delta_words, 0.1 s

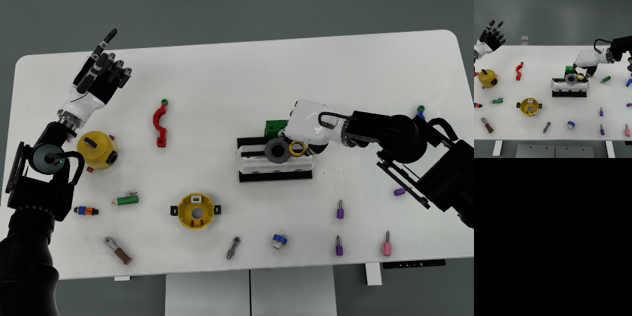R 126 835 286, -20 94 -28, -82 0 57, 35, tips -42 123 189, -44 176 205, -49 122 151, -69 128 142, -89 134 133. L -242 700 450, 44 -73 52, -7 55 83, 103, tips 35 64 194, 36 194 203, 44 111 155, 65 115 148, 87 119 142. Camera 959, 0 95 30, 100 0 0

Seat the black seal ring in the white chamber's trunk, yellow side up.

R left 12 up 1 away 1 ccw 2 close 35t500500500
